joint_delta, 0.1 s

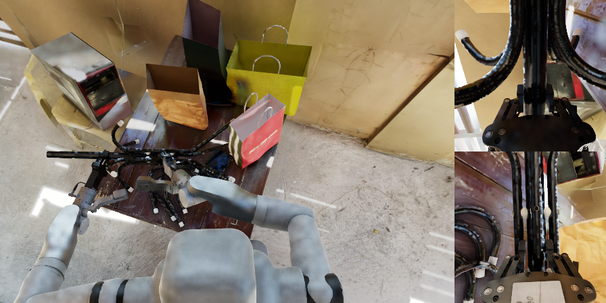R joints 42 7 -77 -91 -19 50 17, 446 190 125, 64 52 -56, 67 -3 74, 26. L joints 7 59 26 -76 37 -17 32, 475 394 105, 94 -32 -8, -9 -2 -100, 28. Camera 22 -20 1284, 36 -2 -93, -3 -100 1

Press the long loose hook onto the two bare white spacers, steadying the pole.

R500499500499499496498501 L500500500500500500500472
